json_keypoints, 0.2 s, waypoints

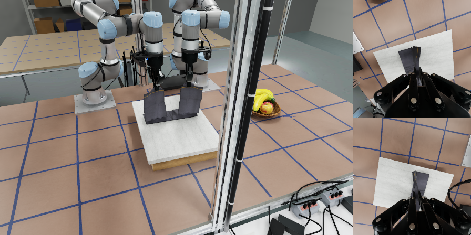R 491 -78 297, -1 0 -100, -98 -20 1, 12. L 501 82 296, -1 0 -100, 95 -31 -1, 12. Camera 1498 -334 815, -78 28 -55, 34 94 0
{"right": {"points": [492.3, -77.4, 417.2, 506.4, -74.5, 297.0, 475.5, -80.9, 297.3]}, "left": {"points": [502.0, 81.9, 415.8, 516.3, 76.9, 295.7, 486.2, 86.7, 295.9]}}

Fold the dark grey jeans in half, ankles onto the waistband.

{"right": {"points": [444.0, -77.9, 475.6, 452.5, -74.3, 355.6, 433.4, -80.4, 355.7]}, "left": {"points": [454.1, 87.5, 475.8, 462.5, 83.4, 355.7, 443.9, 91.6, 355.8]}}
